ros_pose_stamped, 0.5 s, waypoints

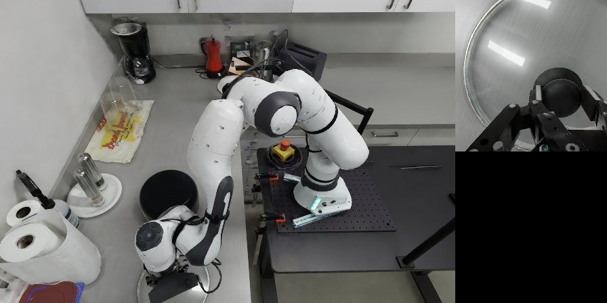R 530 312 51, -1 0 -100, 91 41 -1, 46. Camera 349 607 1000, -1 -68 -73, -100 2 0
pose: {position: {x: 0.5304, y: 0.3117, z: 0.0513}, orientation: {x: -0.545, y: -0.838, z: 0.002, w: 0.006}}
gripper: {position: 0.0462}

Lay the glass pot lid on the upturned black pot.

pose: {position: {x: 0.5379, y: 0.2658, z: 0.1853}, orientation: {x: -0.543, y: -0.840, z: 0.000, w: 0.000}}
gripper: {position: 0.0062}
